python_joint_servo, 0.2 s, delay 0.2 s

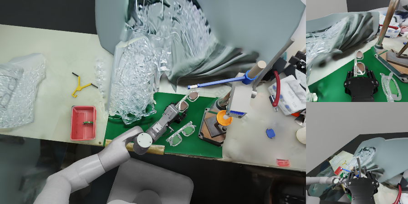R joints 79 55 -53 -61 68 50 61, 577 -259 458, 44 85 -28, 75 -52 -40, 36. L joints -10 19 48 -90 -28 14 19, 484 -10 16, 83 -41 -38, -45 -89 0, 45. Camera 195 28 1003, 27 8 -96, 30 -96 0
right.servo_j([1.378, 0.963, -0.928, -1.057, 1.184, 0.864, 1.065])
right.gripper.move(0.036)
left.servo_j([-0.166, 0.339, 0.829, -1.576, -0.482, 0.248, 0.324])
left.gripper.move(0.045)

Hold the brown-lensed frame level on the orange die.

right.gripper.move(0.037)
left.servo_j([-0.165, 0.339, 0.832, -1.575, -0.480, 0.242, 0.318])
left.gripper.move(0.000)
